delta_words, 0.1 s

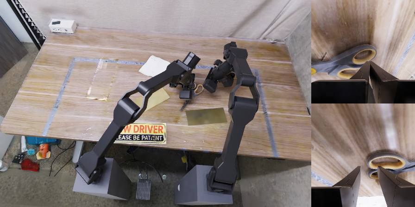R 276 795 564, -35 93 13, -47 -5 -88, 24. L 203 798 557, 46 82 33, 10 -42 90, 0. Camera 838, 2 88 48, 100 -2 0

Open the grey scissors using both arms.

R down 2 away 1 tipnear 1 open 1 L right 1 down 2 tipaway 0
